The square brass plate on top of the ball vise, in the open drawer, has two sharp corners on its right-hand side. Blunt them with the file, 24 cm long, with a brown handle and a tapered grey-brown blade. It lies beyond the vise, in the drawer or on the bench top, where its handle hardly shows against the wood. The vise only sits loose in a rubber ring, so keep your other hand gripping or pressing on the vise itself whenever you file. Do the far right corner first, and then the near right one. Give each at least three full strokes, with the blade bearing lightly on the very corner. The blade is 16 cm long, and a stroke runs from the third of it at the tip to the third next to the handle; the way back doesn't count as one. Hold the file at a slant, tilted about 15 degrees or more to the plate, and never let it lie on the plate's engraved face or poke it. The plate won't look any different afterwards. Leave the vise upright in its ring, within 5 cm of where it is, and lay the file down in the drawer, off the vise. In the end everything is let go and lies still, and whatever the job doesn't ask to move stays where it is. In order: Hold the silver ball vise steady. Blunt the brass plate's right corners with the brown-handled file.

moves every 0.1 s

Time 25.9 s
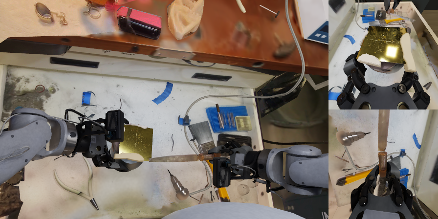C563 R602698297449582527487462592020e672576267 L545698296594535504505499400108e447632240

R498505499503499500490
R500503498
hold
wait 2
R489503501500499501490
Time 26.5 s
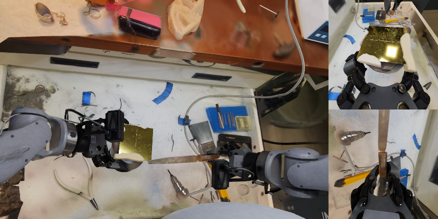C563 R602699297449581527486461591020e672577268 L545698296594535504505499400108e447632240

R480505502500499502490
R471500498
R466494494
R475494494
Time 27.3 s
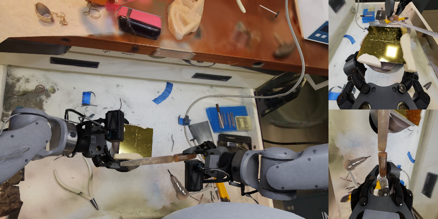C563 R582696295448581527486460591020e664581278 L545698296594535504505499400108e447632240

R472490494
R475491494
R500495496
R521498499500500499490
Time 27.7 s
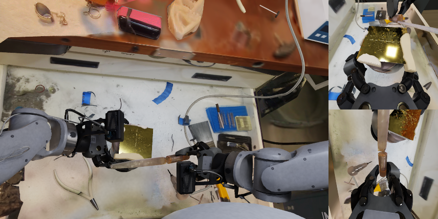C563 R578693293447581527485461591020e662580279 L545698296594535504505499400108e447632240

R532503504501502498490e515489485
R535508507501502498490
R538511509501502497490
R537513510501502497490
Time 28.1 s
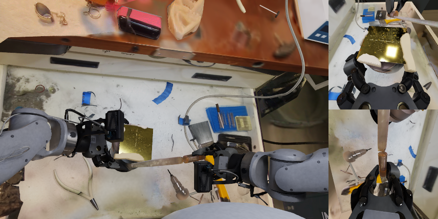C563 R591696295450582528486460591020e667578274 L545698296594535504505499400108e447632240

R535515510
R535516509500502498490
R523510506
R500503502e503506498
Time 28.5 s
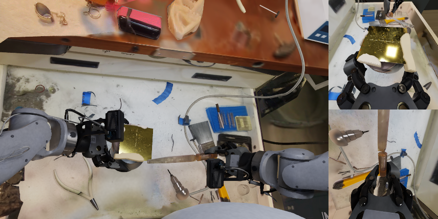C563 R601701298453583530487460591020e670578271 L545698296594535504505499400108e447632240

R483499499e497508504
R471494495
R465491493
R475493494
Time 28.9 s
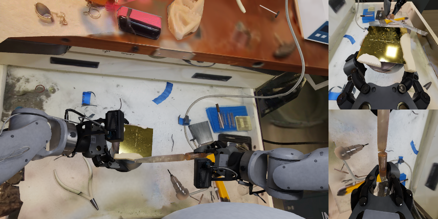C563 R592698297453583530487460591020e667580275 L545698296594535504505499400108e447632240

R475493493
R471491493
R475492494
R476492493
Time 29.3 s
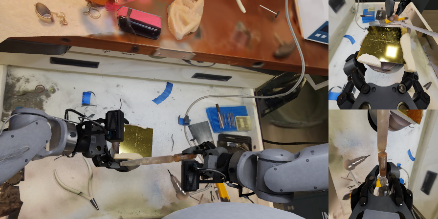C563 R583695295453583530487460591020e663581279 L545698296594535504505499400108e447632240

R472490493
R475491494
R500495497e496491502
R521498500500500499490e508486492
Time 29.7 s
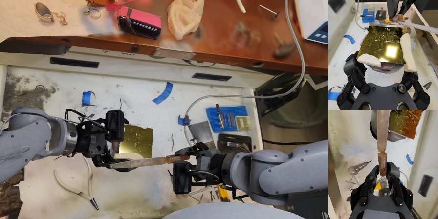C563 R578693293452583529487460591020e660580281 L545698296594535504505499400108e447632240

R532503504501502497490
R535508507501502497490
R537511507501502497490
R537513510501502497490
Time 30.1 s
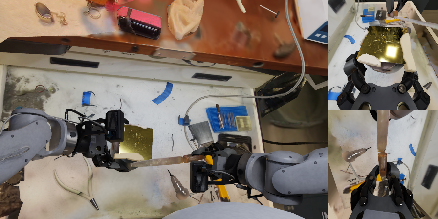C563 R591696295456584531487460591020e665577276 L545698296594535504505499400108e447632240

R536515509
R536516510501502498490e515504484
R523510506e511504489
R499503501
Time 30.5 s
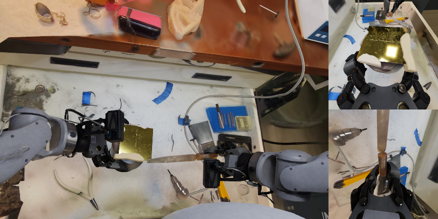C563 R602700298459585533488459591020e669578272 L545698296594535504505499400108e447632240

R482499497
R471495495
R466492493
R475493494
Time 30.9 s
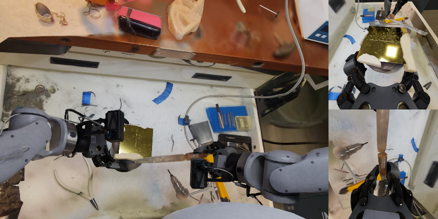C563 R592698297459585533488459591020e665580277 L545698296594535504505499400108e447632240

R475492493
R471491494
R475492494
R475492493
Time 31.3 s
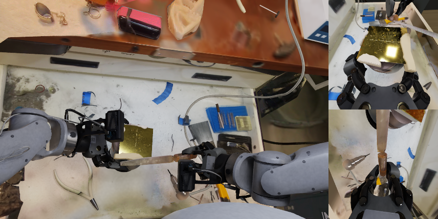C563 R583695295459585533488459591020e660581281 L545698296594535504505499400108e447632240

R471490493
R475491494
R500495497e495490502
R522498500500501498490e508484493
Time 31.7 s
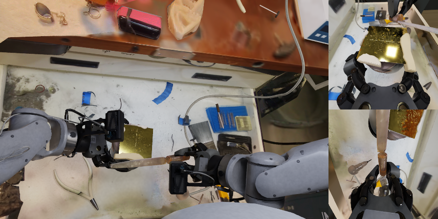C563 R579693293459585532487460591020e657580283 L545698296594535504505499400108e447632240

R533503504500501497490
R535508506500502497490
R538511509501503497490
R536513509501502497490
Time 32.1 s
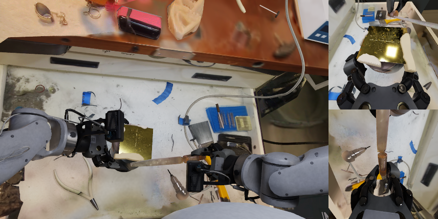C563 R592696295462587533487460591020e662577279 L545698296594535504505499400108e447632240

R536515509501502497490
R535515509
R522510506
R501503503
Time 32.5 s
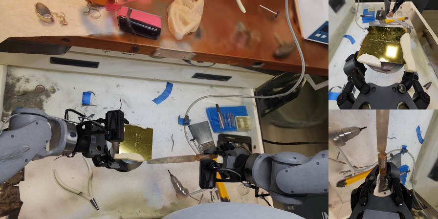C563 R602700298465587534488460591020e665577276 L545698296594535504505499400108e447632240

R483499499
R471495495e490509511
R466492492e486508514
R475493494
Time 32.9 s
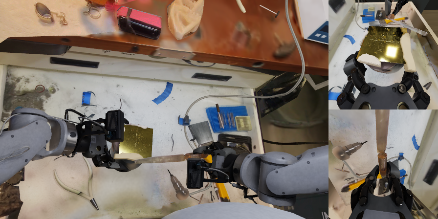C563 R592698296465587535488459591020e662579280 L545698296594535504505499400108e447632240

R475492494
R471491494
R475492494
R475492493
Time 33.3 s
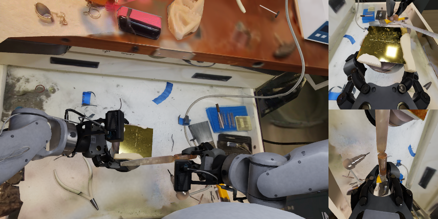C563 R583695295465587535488459591020e656580284 L545698296594535504505499400108e447632240

R473491494
R475491494e477497514
R496489494500501496490e484488508
R512485496501503492490
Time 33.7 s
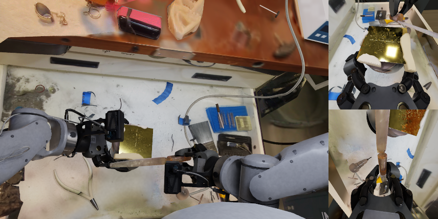C563 R579691292470589535489460591020e650579287 L545698296594535504505499400108e447632240

R513487499501502495490
R510492502
R511496502
R509497502
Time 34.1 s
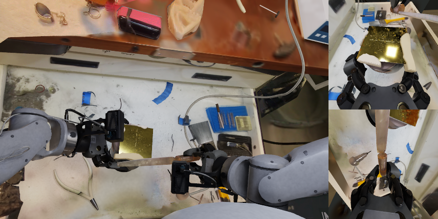C563 R583688292472589536488460591020e652575285 L545698296594535504505499400108e447632240

R507497502
R507497502
R506497502
R506498502
